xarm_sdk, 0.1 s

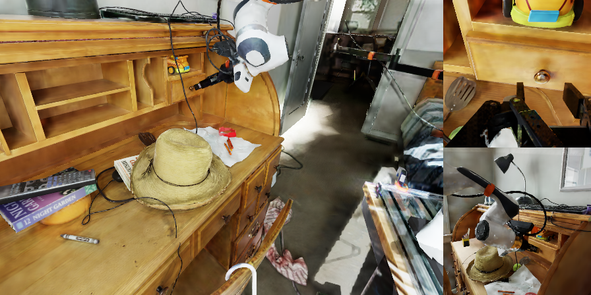R 725 -371 213, 87 -11 -48, -11 -99 2, 45. Camera 385 461 439, 24 -84 -48, -95 -31 6
arm.set_servo_cartesian([725.4, -371.3, 213.0, 178.2, -61.3, -4.9])
arm.set_gripper_position(458)

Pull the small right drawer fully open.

arm.set_servo_cartesian([734.7, -376.0, 195.8, 179.5, -57.8, -6.4])
arm.set_gripper_position(453)
